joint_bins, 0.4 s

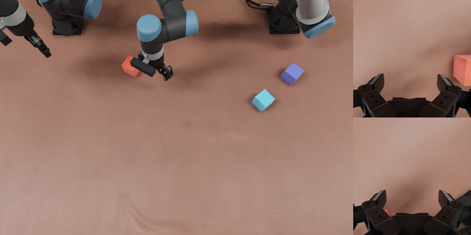R joints -194 -116 120 -94 -90 30, 331 -469 279, 0 0 -100, -69 -72 0, 85. L joints -251 -58 84 -116 -90 -39, 346 -72 116, 0 0 -100, -53 -85 0, 85. Camera 869 25 1047, -33 -2 -94, 0 100 -2

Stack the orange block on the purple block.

128 128 128 128 128 128 254 111 148 103 134 128 106 255
